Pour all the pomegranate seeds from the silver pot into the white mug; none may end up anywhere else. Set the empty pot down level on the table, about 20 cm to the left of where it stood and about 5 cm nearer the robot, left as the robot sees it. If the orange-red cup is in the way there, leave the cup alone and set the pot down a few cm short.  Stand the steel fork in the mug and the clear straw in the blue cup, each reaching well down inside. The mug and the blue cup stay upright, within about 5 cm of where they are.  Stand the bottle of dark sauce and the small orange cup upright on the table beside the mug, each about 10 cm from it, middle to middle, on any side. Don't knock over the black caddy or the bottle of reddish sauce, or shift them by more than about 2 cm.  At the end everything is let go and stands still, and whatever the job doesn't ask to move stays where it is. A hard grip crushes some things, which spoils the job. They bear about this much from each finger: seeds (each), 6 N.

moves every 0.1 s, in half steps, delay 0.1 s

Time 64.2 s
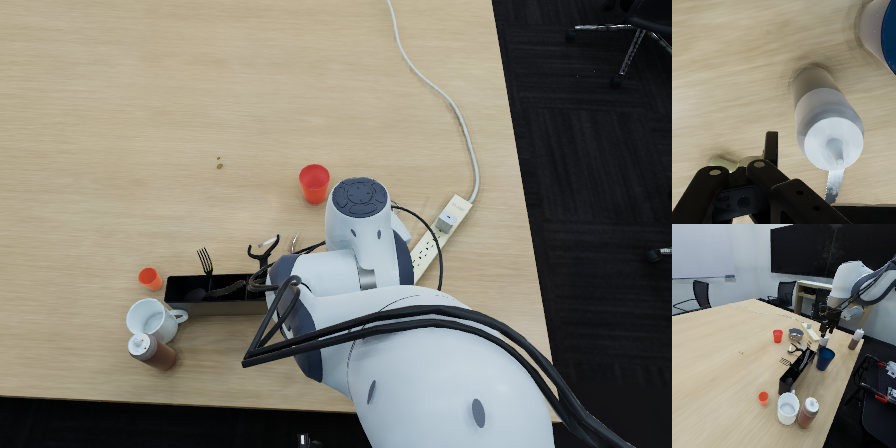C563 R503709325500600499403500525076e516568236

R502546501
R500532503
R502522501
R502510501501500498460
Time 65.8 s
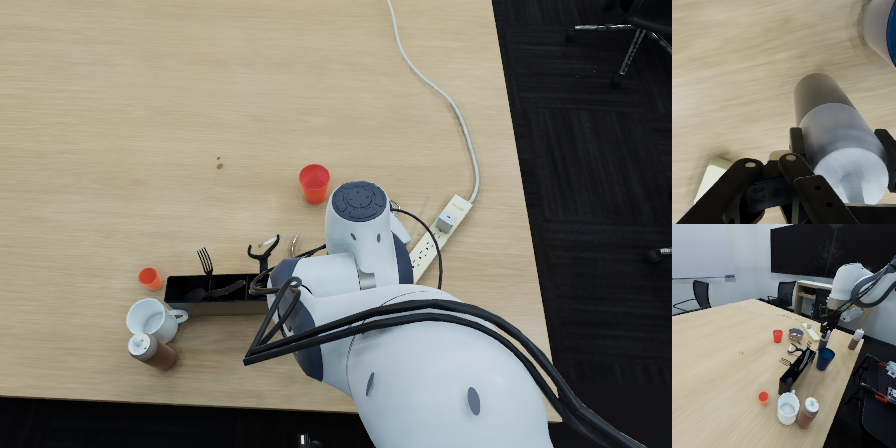C563 R504705325500600500403500525047e516567234

R499490502
hold
hold
R497496503
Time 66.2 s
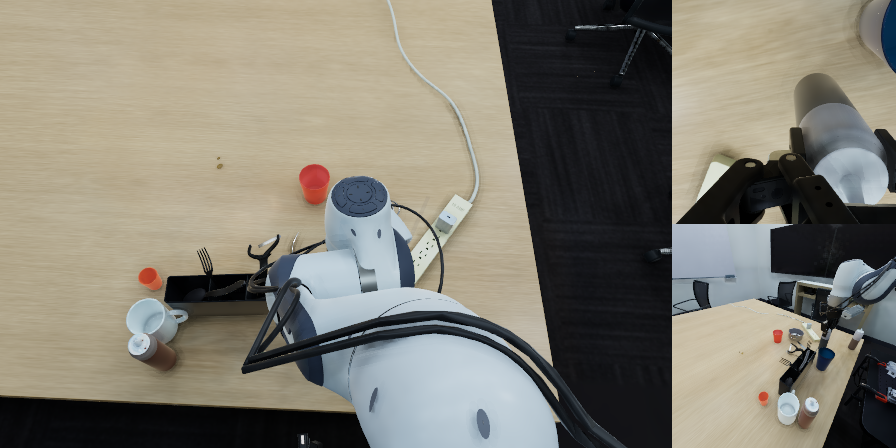C563 R504705325501600500403501525047e517567233

hold
hold
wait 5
R500472500
R498444499
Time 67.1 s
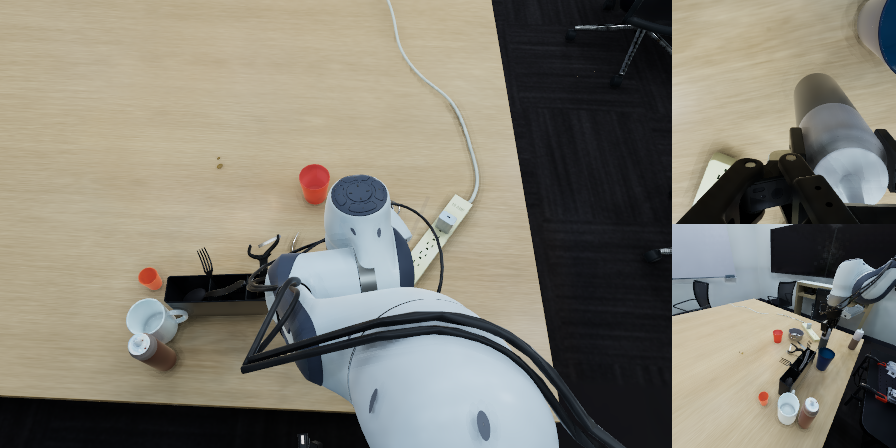C563 R504703325500600500403500524047e517566230

R492406494
R486396489
R465392479
R449394471
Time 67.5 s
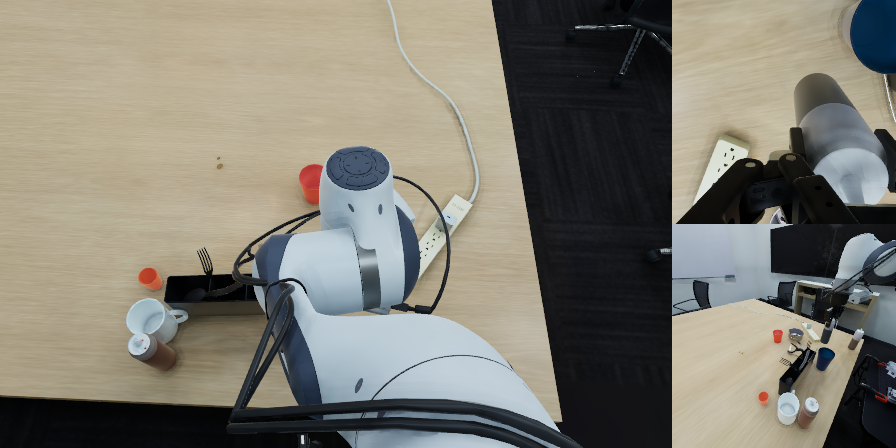C563 R500682323500600500403500524047e518564218

R415426459
R396458454
R382508458
R384530465
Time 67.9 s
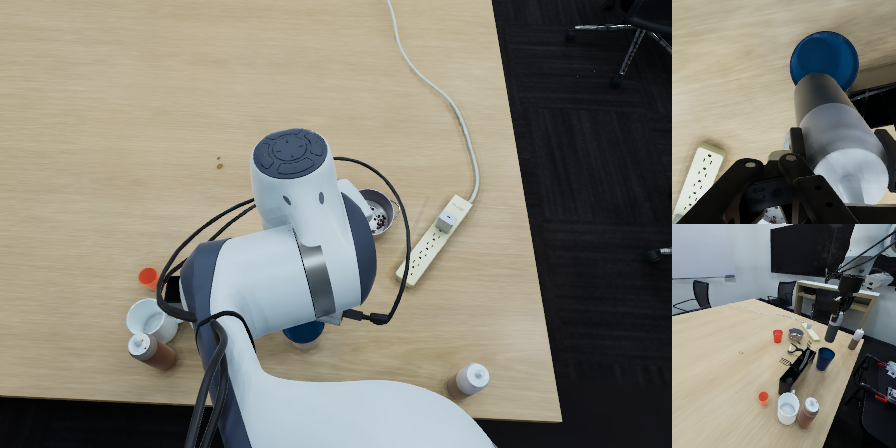C563 R479672314500600500403500524047e518564210

R388552473
R387562480
R390570486
R393572493
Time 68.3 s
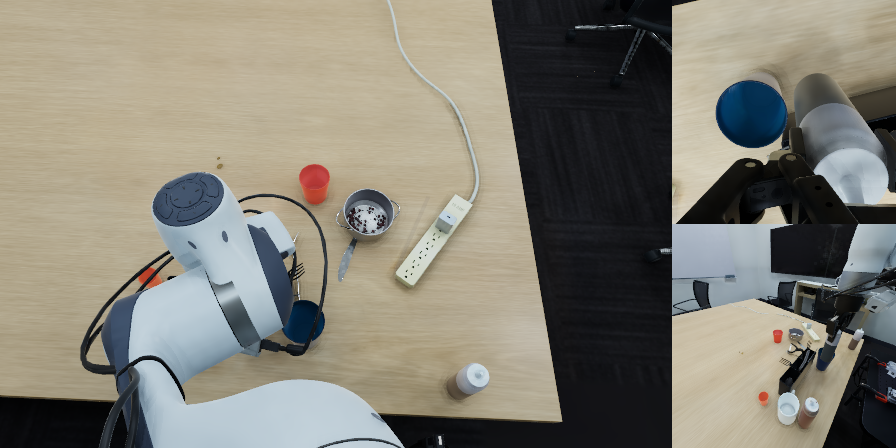C563 R458682308500600500403500524047e513564216

R403574499
R408576502
R424572505
R431568506
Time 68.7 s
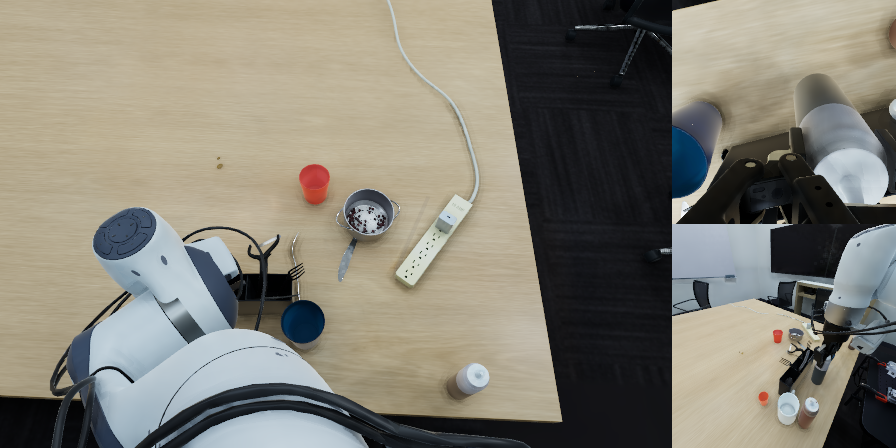C563 R436699306500600499403500524047e504568233

R450562508
R462560508
R484554507
R495546506
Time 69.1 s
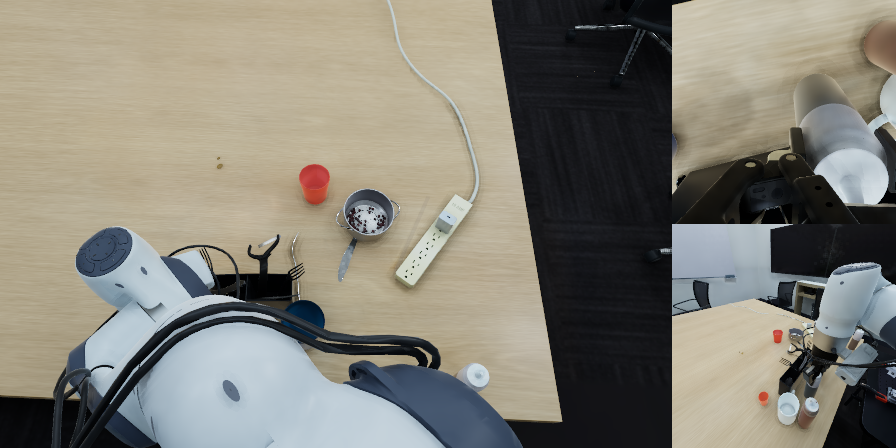C563 R429710307500600499403500524047e498573243

R499532504
R497522503
R497510503
R499504504
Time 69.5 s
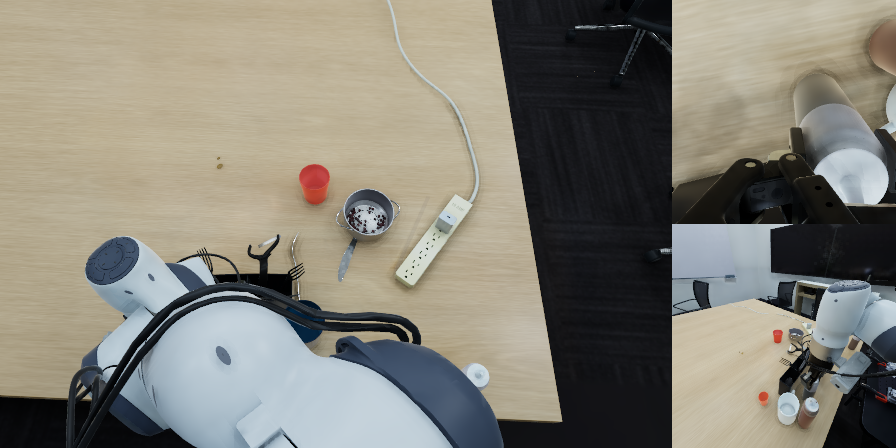C563 R428716307500600500403500524047e496576248

hold
hold
hold
hold
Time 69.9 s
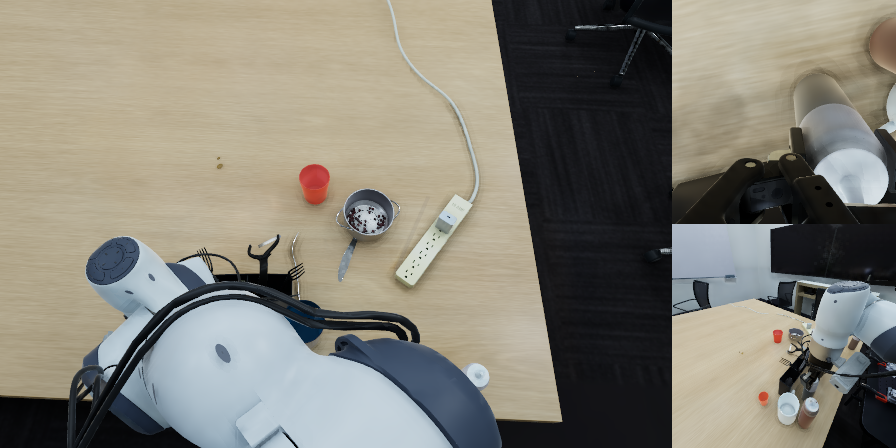C563 R428716307500600500403500524047e496576248

hold
hold
R500500500500500500520
R500502500500500500520
R500500500500500500520
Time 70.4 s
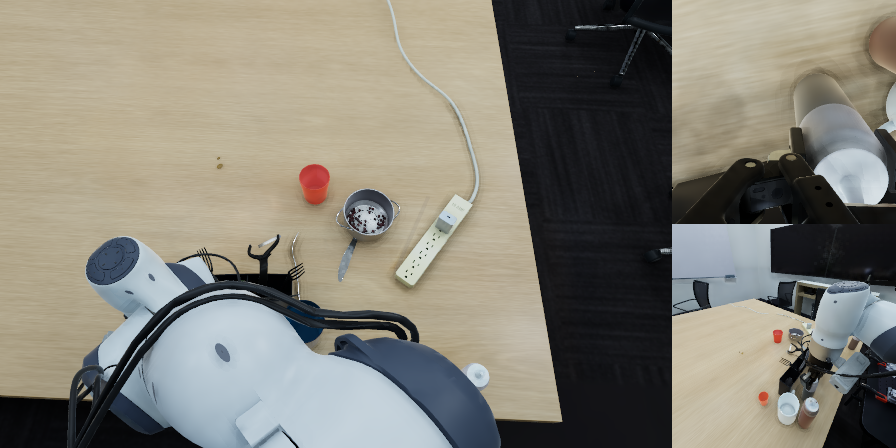C563 R428716308500600500403500524054e496576248

R501500498500500500513
R501472498500500500505
R501442498
R509408505497498500500
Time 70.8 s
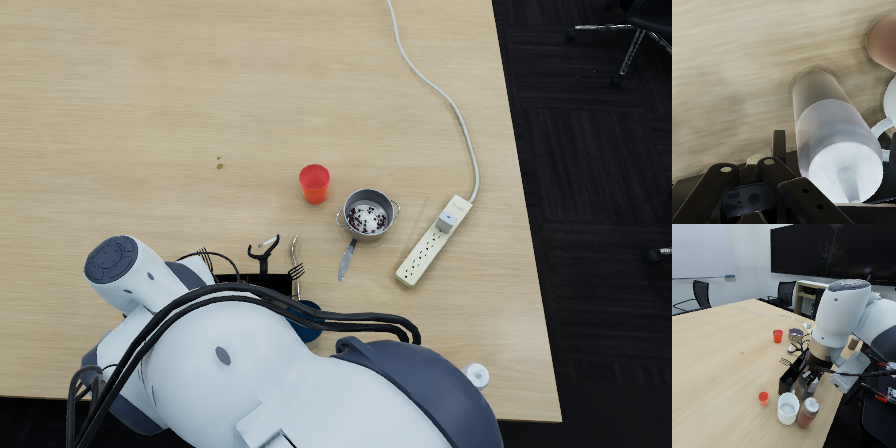C563 R428711308500600501403500525067e498574245

R517400511495498503500
R542412547489496507500
R562426573485494509500
R575436592482492509500
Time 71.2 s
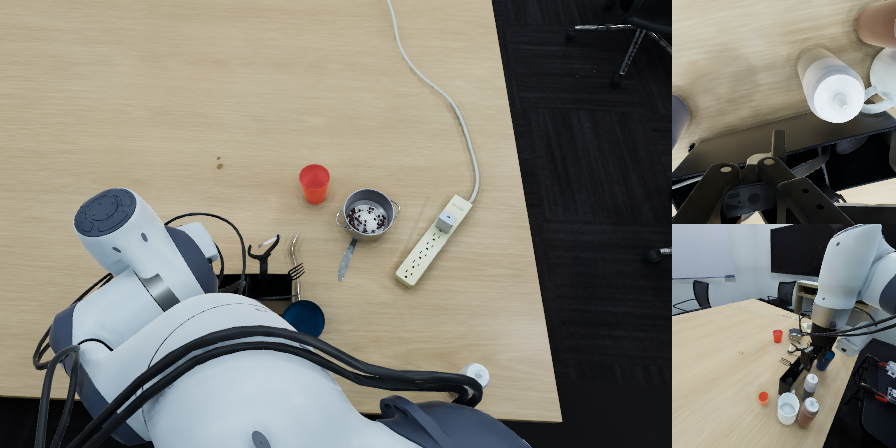C563 R436692317497600495403498522067e503570239

R572438589482492509500
R567444585482492509488
R570450591482492509488
R574466599484492510480
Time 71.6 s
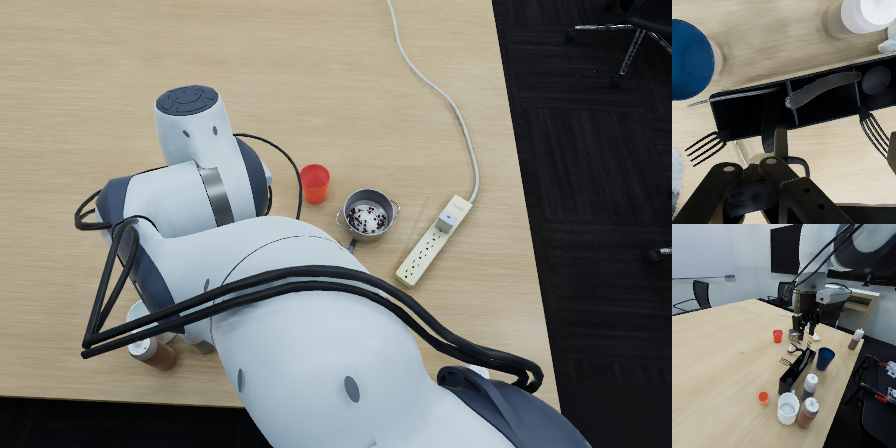C563 R452680336491598484402494518056e507573247

R574478602484492510490
R571512596484492510480
R568538594481492510489
R552582576484492510480
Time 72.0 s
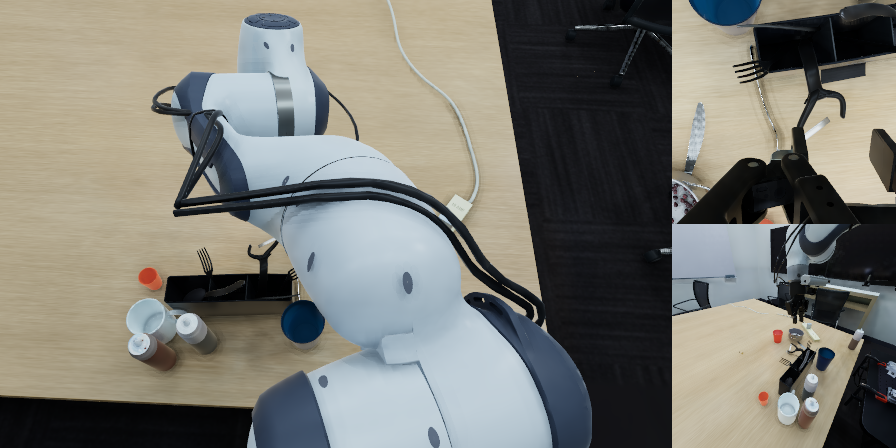C563 R466681354487596474401490514041e510582261

R539602560484492510488
R521612535487492510487
R511608524487494510500
R506598515488494508500
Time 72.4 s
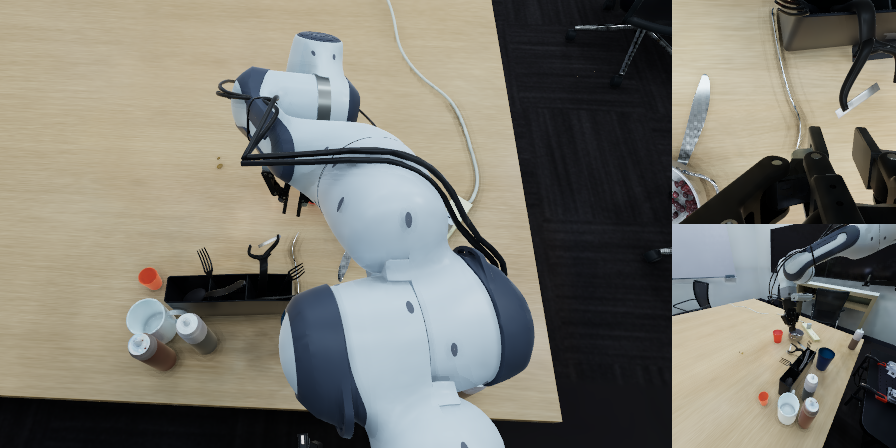C563 R475706365482591462402484510022e512603280

R502590510488494508500
R499576504489496507500
R497564503492498506500
R496548502495498506500
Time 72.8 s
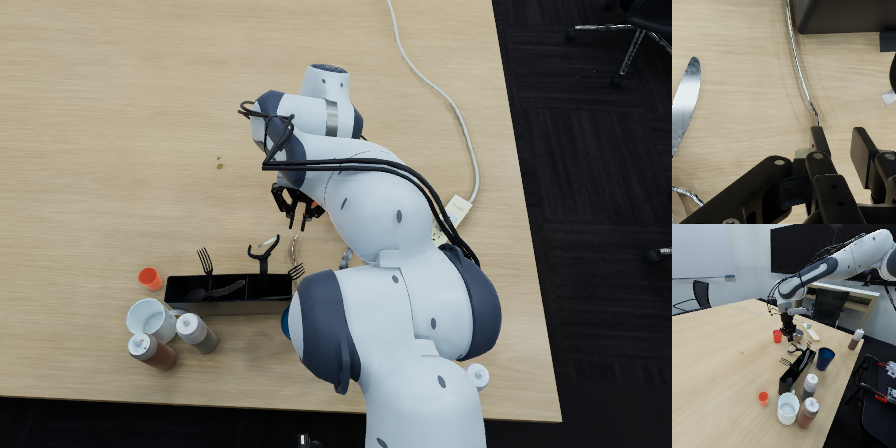C563 R475724366480587455402481508022e512617288

R494540501496498505500
R497518500
hold
R500492500
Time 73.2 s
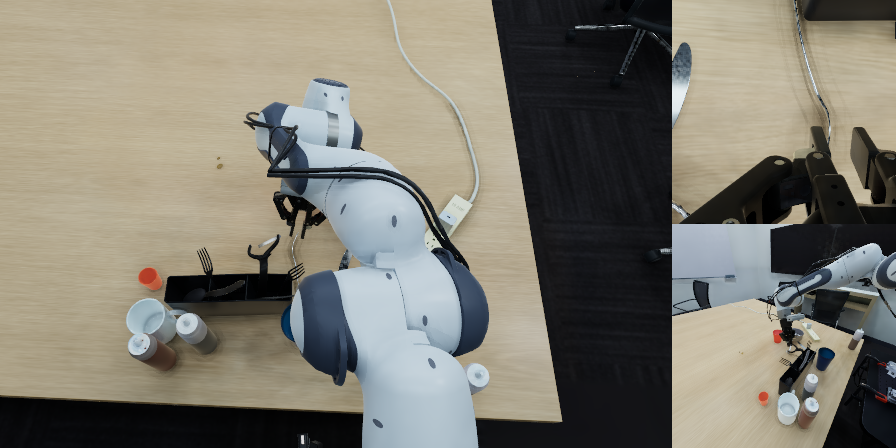C563 R475730366479586453402480508022e511623290

R500494497
hold
hold
hold
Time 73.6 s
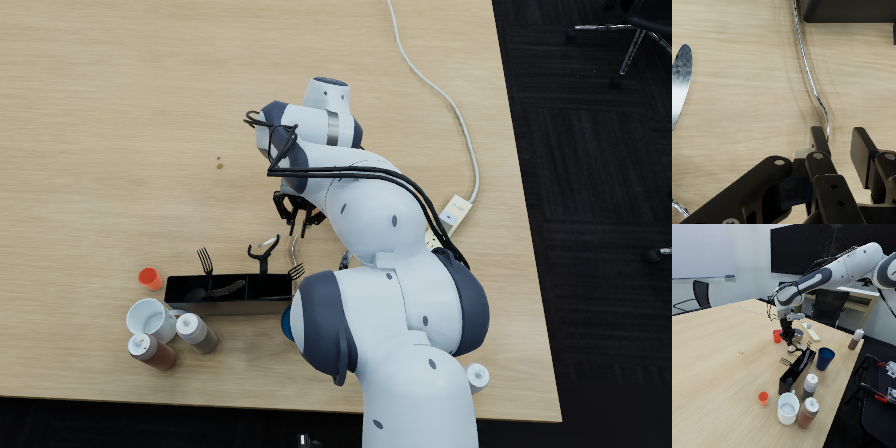C563 R475729366478586453402480508022e511623290

hold
hold
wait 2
R494520498
R488540496500498500500
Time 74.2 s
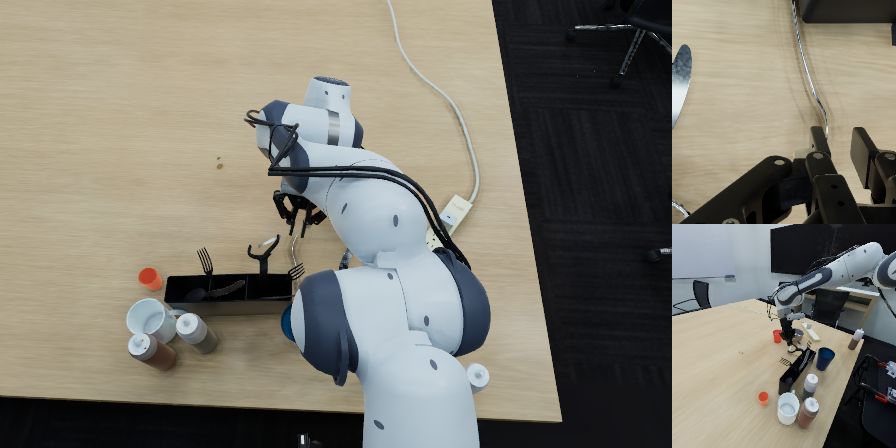C563 R474729366478586453402479508022e511623290

R487554494
R488548496
R493532499
R493526499
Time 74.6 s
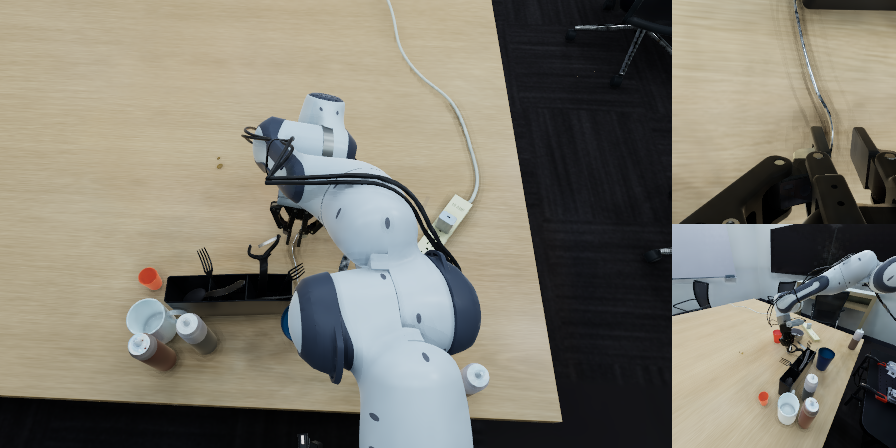C563 R472739364478585453403479507022e510628291

R494520501500498500500
R497516500
R500506503500498500479
R502502501498500499479
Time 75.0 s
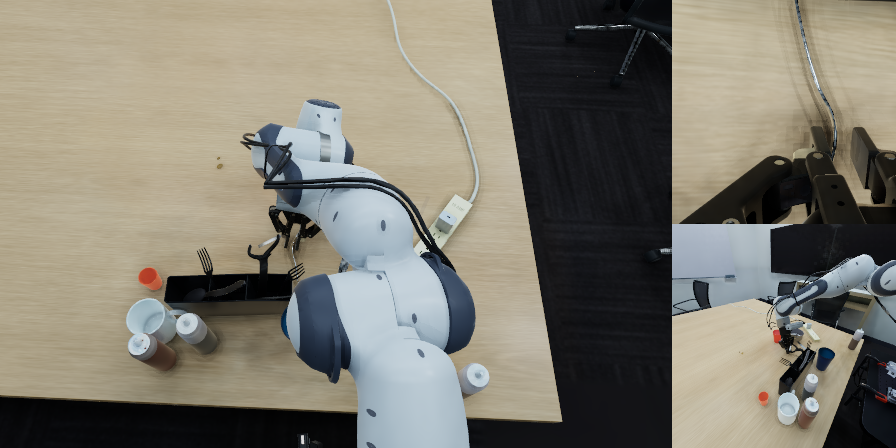C563 R471742364478585453403478506019e510630291

R502500501498500499481
R502500501501500498491
R507494503501500498495
R515484504501500498495
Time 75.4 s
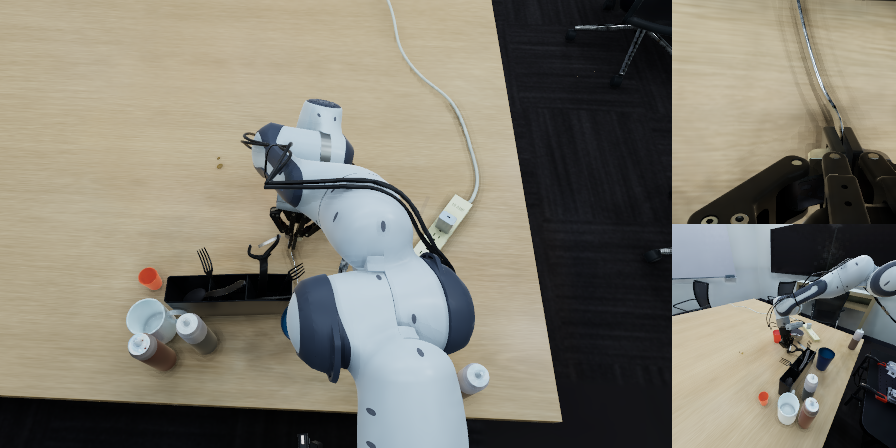C563 R471741364478586453402479506006e510630291

R524470509498500499495
R529462508
R530462511
R528466510
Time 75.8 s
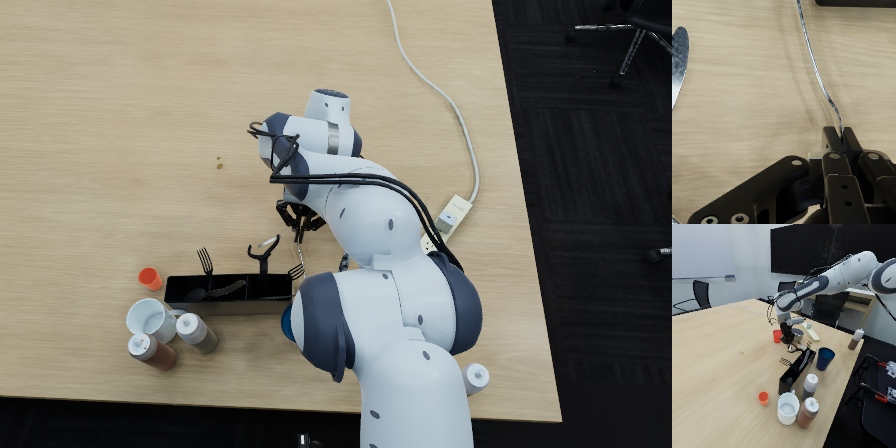C563 R476736366478585453402479507006e511628291

R516482505
R506494499
hold
hold
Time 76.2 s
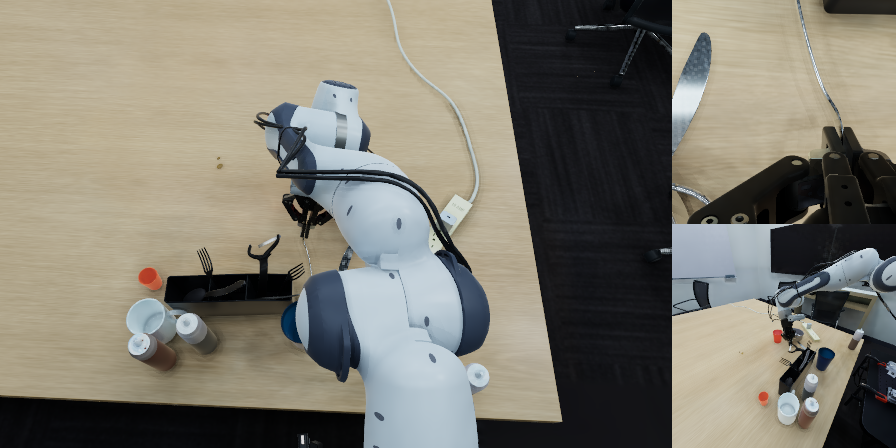C563 R478732367479585452402479507006e513626291

hold
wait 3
R505474504501492506495
R509446505503484513495
R507410501502474520495
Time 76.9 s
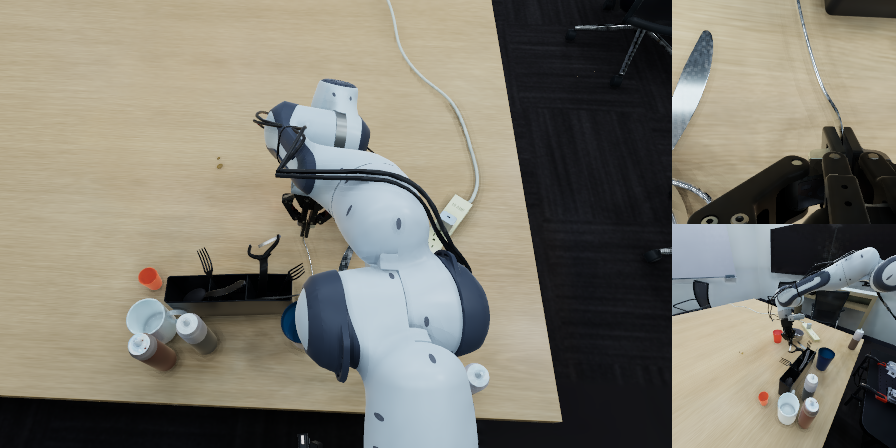C563 R479728367478585452403475500006e513624290

R504396495503466525495
R493390489504462527495
R487390487504462527495
R478390477503460528495
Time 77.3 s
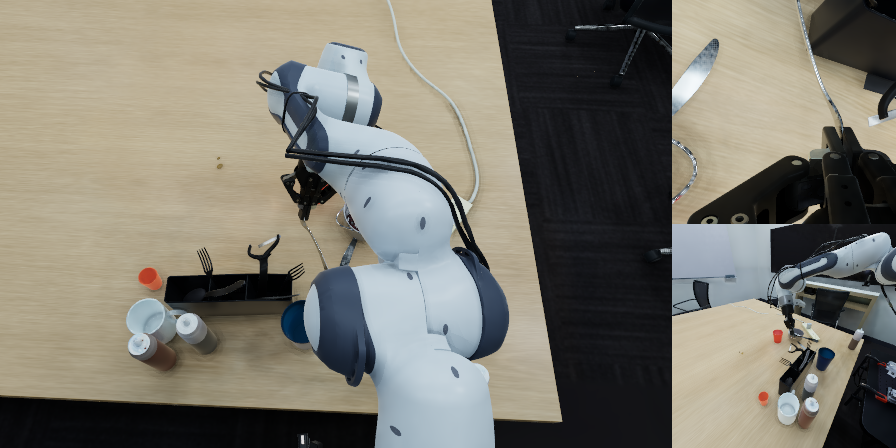C563 R479708366476583449411460478006e515618289

R470392473503460528495
R458400466504460529495
R450404460504460529495
R439416451503462528495
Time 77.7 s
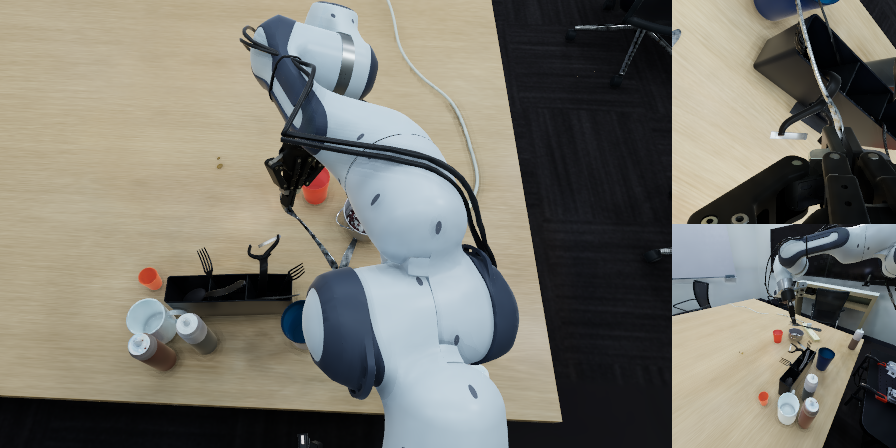C563 R471685360475579444432444452006e515610285

R433426446503462528495
R423440440504460529495
R420446437504460529495
R415458433503460528495
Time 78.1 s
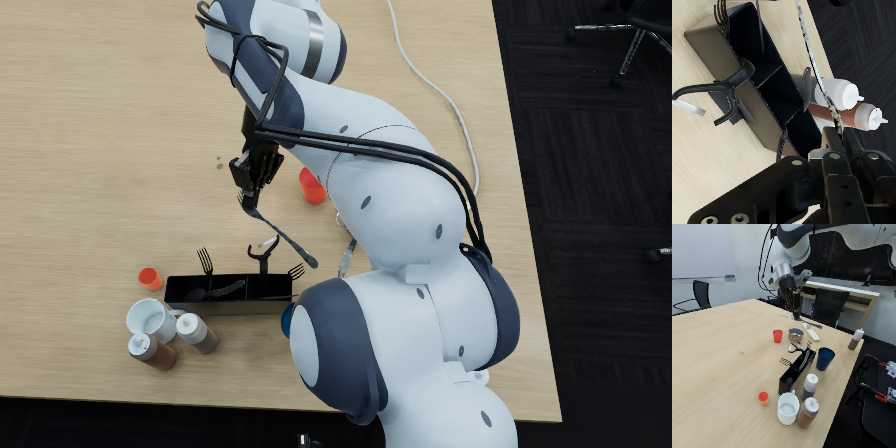C563 R454668347476575439467434432006e512602280

R415466433503462528495
R411476432503462528495
R411482432504462529495
R408490433504460529495
